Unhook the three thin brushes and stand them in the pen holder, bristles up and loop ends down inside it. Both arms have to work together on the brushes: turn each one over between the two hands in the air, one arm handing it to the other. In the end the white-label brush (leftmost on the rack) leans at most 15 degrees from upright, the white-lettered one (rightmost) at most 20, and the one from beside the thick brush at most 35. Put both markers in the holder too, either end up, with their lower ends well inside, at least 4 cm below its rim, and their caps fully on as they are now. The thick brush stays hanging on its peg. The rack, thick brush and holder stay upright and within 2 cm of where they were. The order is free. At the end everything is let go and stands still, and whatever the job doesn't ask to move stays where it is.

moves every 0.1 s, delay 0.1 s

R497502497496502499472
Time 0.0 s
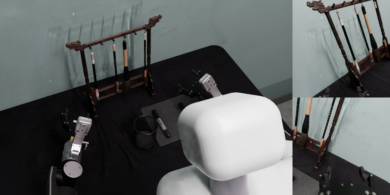C550 R536762496436505577570464561068e626742382 L436766457496508600593538501069e445744313

R493504494492503497472
R488504489488504497481
R485505486485505496500
R483504484485505496500
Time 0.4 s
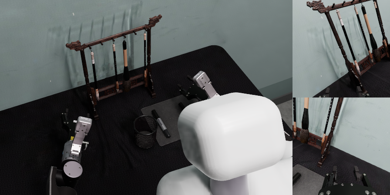C550 R533766493443524578573470562041e624742381 L436766457496508600593538501069e445744313

R483503485485506496500
R483503486485506496500
R481502487486505497500
R482502487485505497500
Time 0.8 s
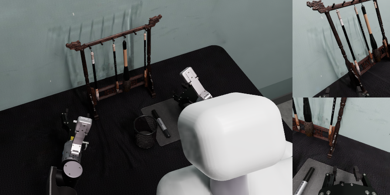C550 R528770487453546575576479561041e617745382 L436766457496508600593538501069e445744313

R482502487485506496500
R482501488486506496500
R481502488485506497500
R483503488484506497500
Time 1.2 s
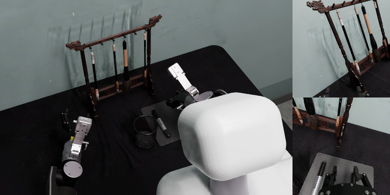C550 R522773481464566566581487558041e604748385 L436766457496508600593538501069e445744313

R482503488485506497500
R482504488485506497500
R486505489484506493500e492476542
R493502495490504494500e497479533
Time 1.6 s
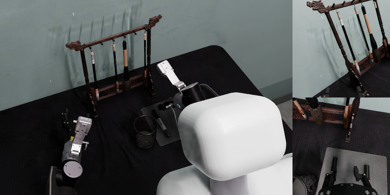C550 R516776475471580552585496553041e594745391 L436766457496508600593538501069e445744313

R493502495490504495500e486486521
R493503495491504495500
R489503493491503497500
R492501496495502499500e494491511
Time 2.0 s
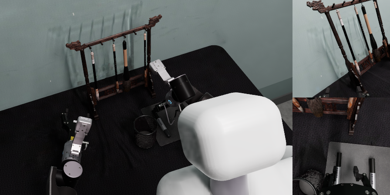C550 R513778471479589541587498549041e590739400 L436766457496508600593538501069e445744313

R496500499496502499500e516474531
R499501498495502497500
R503499504497502495500
R499500502497502496500
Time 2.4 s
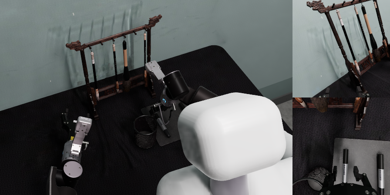C550 R510778469481592535589501547041e591731409 L436766457496508600593538501069e445744313

R498501500496502497500
R499500500497502498500
R501499502e501487509
R502500502e501493505
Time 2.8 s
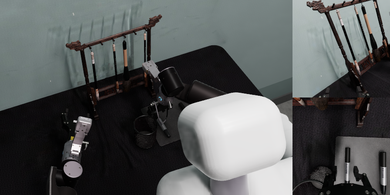C550 R509779468484594530590501544041e591724414 L436766457496508600593538501069e445744313

R502500503
hold
hold
hold
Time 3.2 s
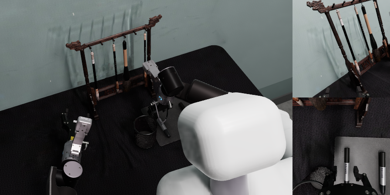C550 R509779468485594531590500544041e591723415 L436766457496508600593538501069e445744313

hold
R498508508500500499487
R496517515500500500487
R495524518500501500491
R495527520e485487507
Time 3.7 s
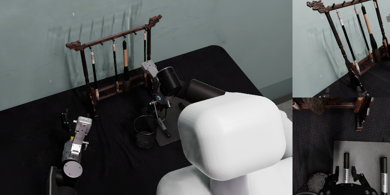C550 R508785474484594531590500544028e589722416 L436766457496508600593538501069e445744313

R497518513e490486508
R501511512
R498513507
R498513503
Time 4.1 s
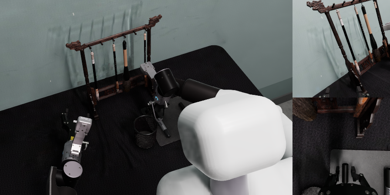C550 R507792478485594531590500544028e585719417 L436766457496508600593538501069e445744313

R499508501
R499503500500500500473
R500501500500500500473
R500500500500500500484
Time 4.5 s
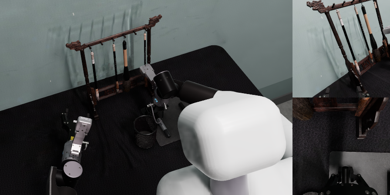C550 R506794479485594531590500544017e585720417 L436766457496508600593538501069e445744313

R500500500500500500484
R500500500500500500484
R499488500504500502490
R499477500508499505490
R497463497513498508490
R496456496516499508490
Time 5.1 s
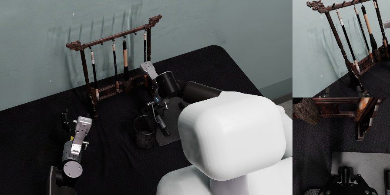C550 R506785479479588542590500544017e591720417 L436766457496508600593538501069e445744313

R492452493517498509490
R490452492517498510490
R492454490517498510490
R492455489517497509490
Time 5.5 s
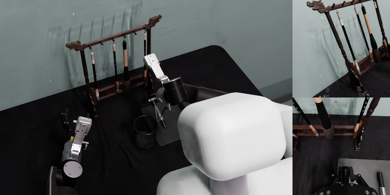C550 R502764477467571562589501546017e601722416 L436766457496508600593538501069e445744313

R493459487516498509490
R492462486516498509490
R491468484516498509490
R491472484516498509490
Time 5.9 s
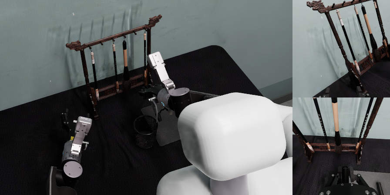C550 R498747473457548577587501548017e606723414 L436766457496508600593538501069e445744313

R491478483516498509490
R491482482516498509490
R489489480516497508490
R488493480515497508490
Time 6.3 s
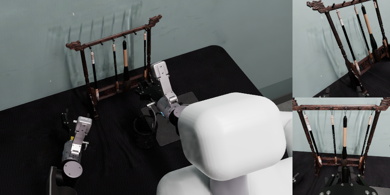C550 R494737467450520584586500551017e608726411 L436766457496508600593538501069e445744313

R493500487508498504490e497514489
R494502489507499504490e496516488
R494499489510500506490
R493503487509499505490
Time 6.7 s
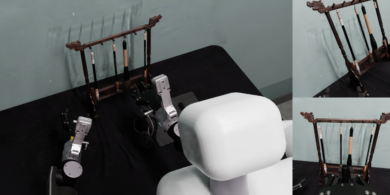C550 R491734462447501585585499553017e606730408 L436766457496508600593538501069e445744313

R496503493504500502490
R497502495503500502490
R497499494505499503490e497511490
R497502493505499503490e497513488
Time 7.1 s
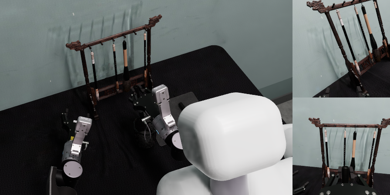C550 R489734459446492584584498554017e605733406 L436766457496508600593538501069e445744313

R498504494504500503490
R496502494505500503490
R497501494505500503490
R498502496
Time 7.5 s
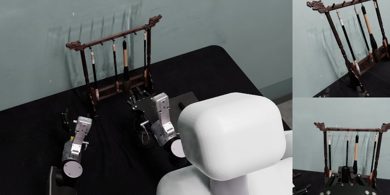C550 R488734456447483583584498554017e603736403 L436766457496508600593538501069e445744313

R500502499e500505495
Re501504496
hold
hold
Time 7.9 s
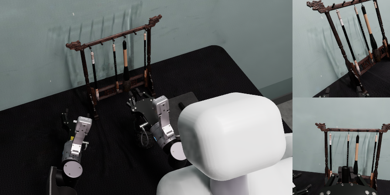C550 R488735456447483583584498554017e603737401 L436766457496508600593538501069e445744313

hold
R505507499
R510513499
R509525499
R505532499
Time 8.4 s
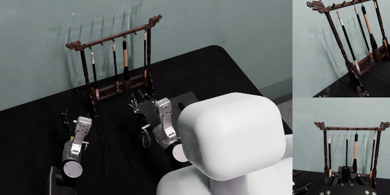C550 R491739456447482583584499554017e604739400 L436766457496508600593538501069e445744313

R502536498e498513484
R501535497e496513483
R503536498
R502534499
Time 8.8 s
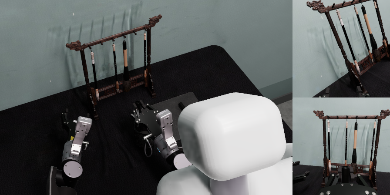C550 R491752455447482583584499553017e603742395 L436766457496508600593538501069e445744313

R501526498
R500518498
R500511499
R500508499
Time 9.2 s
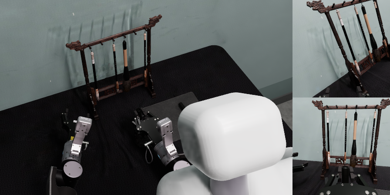C550 R492760455447483583585499553017e601744393 L436766457496508600593538501069e445744313

R500504499500500499514
R499502499500500500507
hold
hold
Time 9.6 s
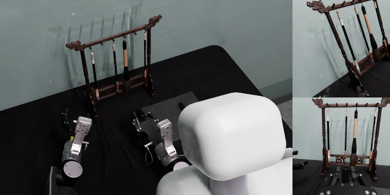C550 R492761455447483583585499553024e601744393 L436766457496508600593538501069e445744313

hold
hold
R504493495
R507487490
R514486491495500497500
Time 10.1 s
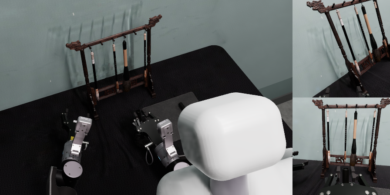C550 R493758453447483583585499553024e604744393 L436766457496508600593538501069e445744313

R521488495490500494500e534493497
R525495504486501493517e534491498
R524506511484501492517
R523508514484501491511
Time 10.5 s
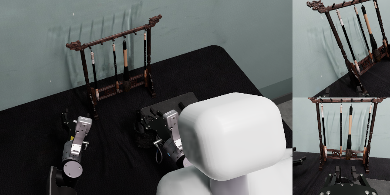C550 R501759453447506585585499553038e615740393 L436766457496508600593538501069e445744313

R523506516484501491500
R522505516485501492500 L500500500500500500460
R522505516485501492500 L500500500500500500460
R521506516485501491500 L500500500500500500466
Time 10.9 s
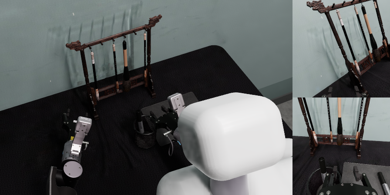C550 R511765459451535580586501552040e622735396 L436766457496508600593538501038e445744313

R522504517485501491500 L500500500500500500485
R522504518485501491500 L509492507499497497494
R522503519486502491500 L519485515499494494500
R519503517488502493500e500494507 L528476520500494492500
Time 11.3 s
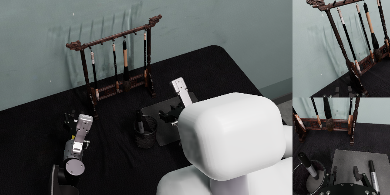C550 R519769464459560569586501551040e625730400 L439764460491510599594534505023e448745315

R516502515490501494500 L528477520499493492500
R515504512490501495500 L528476520500493492500
R510500510494501497500 L521483513501497494500
R511501510494501496500 L520483513500496494500
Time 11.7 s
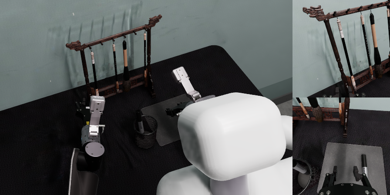C550 R525771468464571561587501550040e624727403 L448756467484513598596525513023e455749322

R513505509491501494500 L520482516498493493500
R514504513491502494500 L529475521500494492500
R508501509495501497500 L520483514500496495500
R508501509494501497500 L520484514500496494500
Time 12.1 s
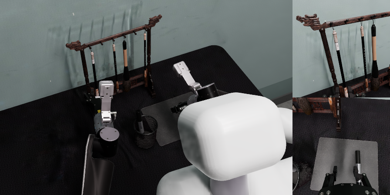C550 R530774472471580552588500548040e622725406 L456750473476517596596517521023e463750331

R511505508490500495500 L522482516499494493500
R513503513491501495500 L526478519499494492500
R509500510494501497500 L519485514500496494500
R507500507495501497500e498485512 L516487512500497495500
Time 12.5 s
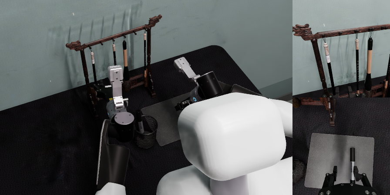C550 R534776474477588541588501548040e620723409 L464743479470521593595508529023e471750340

R506502506495501497500e498482513 L513490510499496496500e507493519
R509500509496501496500 L513488510500496496500e503492518
R507500506497500497500 L511491509500498498500
R504500504497500498500 L510493507499499498500
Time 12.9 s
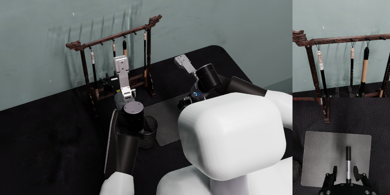C550 R537777476481592535588500547040e619718413 L468740482466523591594504534023e475748346

R502501502497500499500e501484509 L508495505499498498500
R502501503498500499500e502481510 L506495505e495493510
R506499506 L505496505500499498500e491493510
R505499504499501499500 L503494505500498500500
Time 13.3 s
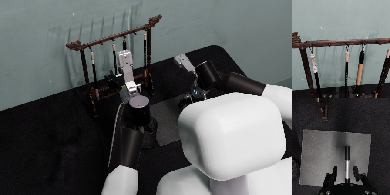C550 R538778477482593532588500547040e618714415 L471738484465525590593501536023e476746350

R504500502497500498500 L505495504500498499500
R502500502e499487507 L506497503e494494507
R499499502e501488505 L502499501e491495504
R502498503 L498498501
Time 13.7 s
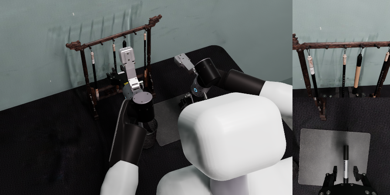C550 R539778477484594530588500548040e618711417 L472737485463526589593500538023e475744352

R501499502
hold
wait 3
R497509507 L499499508
R494518515500501500500 L498497517
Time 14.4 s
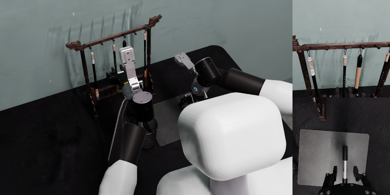C550 R538779479484594530588500547040e616711417 L471737486463526589592500538023e474743354

R490525518 L497497518
R489528519500501500500 L496497515e490487513
R492520514 L496499509e487489510
R495517508e486497505 L495497508
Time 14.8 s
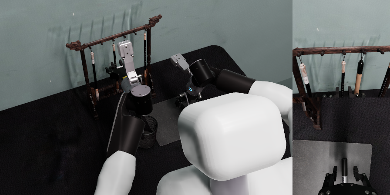C550 R535789486484594531589500546040e609713419 L470736492463526589592500538023e472739358

R495517507e487496505 L496500508
R498513506 L498500506500500500478
R498508502 L501500503500500499478
R498503501500501500460 L502500502500501499488e492495503
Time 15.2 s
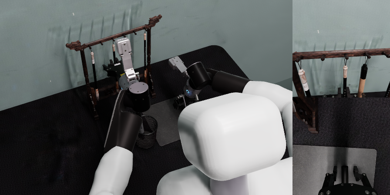C550 R534794488484594531589500546040e605713420 L469736494463526589592501538007e470737360

R499501500500501500460 L501500501500501500495e492495502
R499501499500500500473 L498499500500500501494
R499501499499500500484 L500500500500500500494
R499501499499500500484
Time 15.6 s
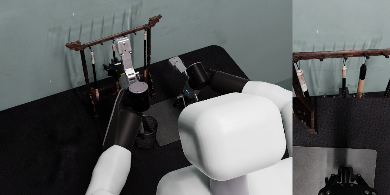C550 R534794489485594531589500545017e605713420 L469736495463525590593500538007e469736361

R499500499500500500484
R500490499504500502490 L501498500
R500480499508500504490 L501496500
R503470501512501506490 L501494499
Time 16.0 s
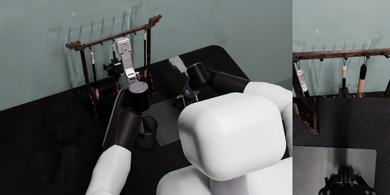C550 R534790488482592536589500545017e609712419 L469736494463526589593501538007e469736361

R503466501514502507490 L501494498
R504466500515502507490 L503496495e491497500
R504468499515502507490 L505498491e489498497
R505470497515502507490 L506496487
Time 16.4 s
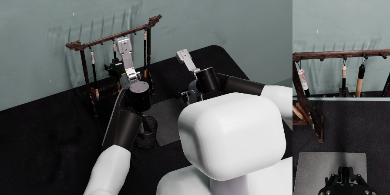C550 R534776489474579556591500542017e621711415 L470735492463526589592500538007e467736360

R506470496515502507490 L508497485
R506472495515502507490 L506501490
R506473495515502507490 L502501496
R504486495508501504490
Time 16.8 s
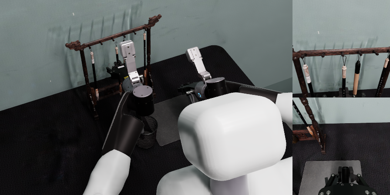C550 R536763489469560573592501539017e630711410 L472734489464526590593500538007e466737358

R504488495506500503490 Le493495502
R504483497509501505490 Le492494502
R504484496509501505490 L499497500
R503493496505501502490
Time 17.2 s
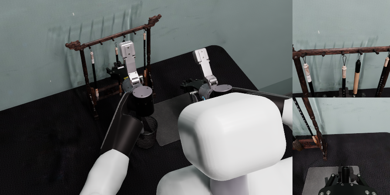C550 R537756487466550580592503538017e634710407 L472734489463526590593500538007e464737358

R504495497504501501490
R503492498505501502490
R503493497505501502490
R502494497504500502490 Le494495503
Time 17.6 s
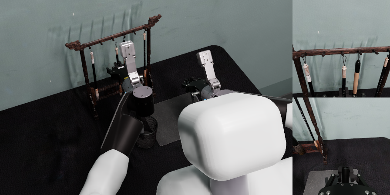C550 R538753486465543583593503537017e636710406 L472734488464526590593500538007e464736358

R503495497503500501490 Le493494503
R503494498504501501490
R502494498504501502490
R501498498
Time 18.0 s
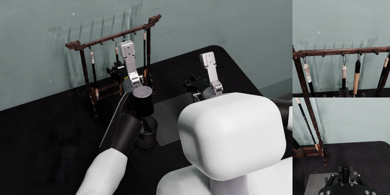C550 R539751485465537586593503536017e637710405 L472734488463525590593500538007e462735359

hold
hold
hold
hold
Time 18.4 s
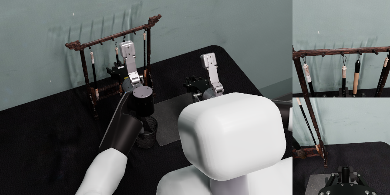C550 R539751485465537586593504536017e637711404 L472734488464526590593500538007e462735359

hold
R491492494504501502490 L501496499500500497494
R482485488508501504490 L501492497501499494494
R472484481509500505490 L501488496503499493494
R472484481509501505490 L503490496502500493494
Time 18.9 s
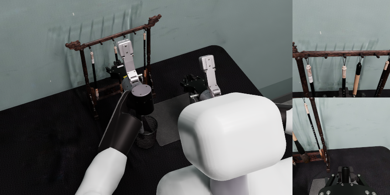C550 R534745482466526590594503535017e634714405 L472731488464526590592494538007e462735359

R471484480509500505490 L503491496502500493494
R471486480510500506490 L503490496502500493494
R470488479510501506490 L503490495502499492494e498499500
R471491480508501505490e473530494 L503488495502499492494e498499500
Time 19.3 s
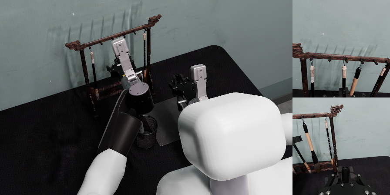C550 R523737474466509594594506534017e625722406 L473728486467528590591483539007e463736358

R470493480508501505490e471533489 L502486496503500493494
R471498480508502505490 L501487496503500492494
R470500480509501505490 L501489496503499491494
R469500480509501505490e467529482 L502488495503499491494
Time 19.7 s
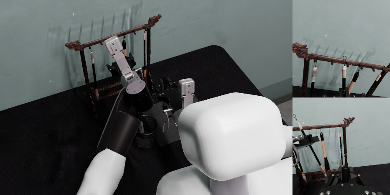C550 R511733466467492594594508533017e613733403 L474722484469527591588471539007e463736358

R468501480509501505490e465532476 L504487494503500490494
R477505484504501504490 L503490496502500492494
R490514493 L502489496502499491494
R498519499e496515480 L503487494503499489494e500500500
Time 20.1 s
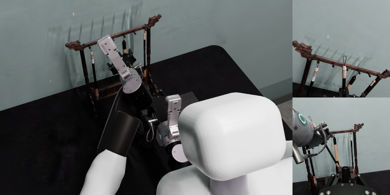C550 R502734460469482593594510533017e603742396 L475718482472528592583460538007e464737357

R499529499e497518473 L504486494504499488494e499501499
R501537499 L501487494504499489494
R500537498 L501488494504499488494
R498534498e492512478 L503490494504499488494
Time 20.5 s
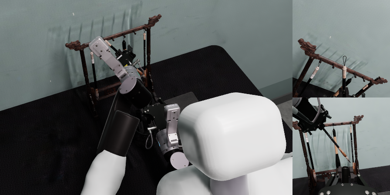C550 R502746460469482593594510533017e601747388 L476712480475527593574444536007e465738357

R497534497e491514474 L503491495504500488494
R501538498 L503491495503500488494e500502498
R501528498 L502492494503499488494e499501498
R499518499 L501491494504499489494
